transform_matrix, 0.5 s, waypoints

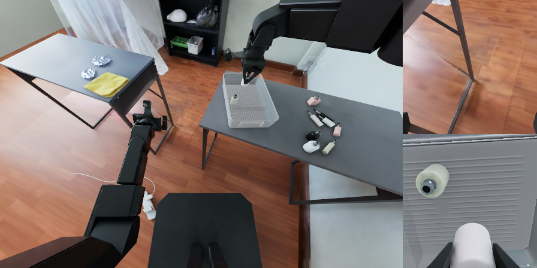R 673 -157 103, 1 0 -100, 100 -6 1, 30. L 610 259 -72, 85 7 -52, 1 -99 -13, 99. Base. Camera 218 25 439, 50 0 -87, 0 -100 1
right matrix: 0.063 0.998 0.009 0.673 0.998 -0.063 0.001 -0.157 0.001 0.009 -1.000 0.103; gripper: 0.030
left matrix: 0.522 0.007 0.853 0.610 -0.104 -0.992 0.072 0.259 0.847 -0.126 -0.517 -0.072; gripper: 0.099
base: 0.000 0.000 0.000

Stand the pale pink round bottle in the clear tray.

right matrix: -0.028 1.000 0.014 0.694 1.000 0.028 -0.004 -0.121 -0.004 0.014 -1.000 0.071; gripper: 0.023
